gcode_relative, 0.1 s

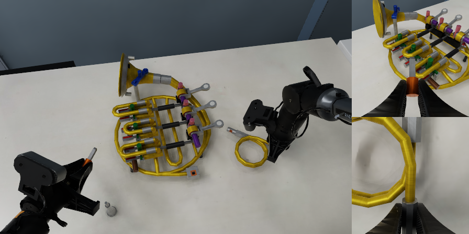R 305 -284 59, 2 -6 -100, 78 -63 5, 14. L 261 181 195, 74 -52 -43, -57 -82 0, 12. Camera -5 37 736, 54 -9 -83, -17 -99 0

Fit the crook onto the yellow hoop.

T1 G91 G1 X-3.2 Y6.4 Z-0.6 A0.4 B0.2 C6.6 S0.0
T2 G91 G1 X0.0 Y0.0 Z0.0 A0.0 B0.0 C0.0 S0.0
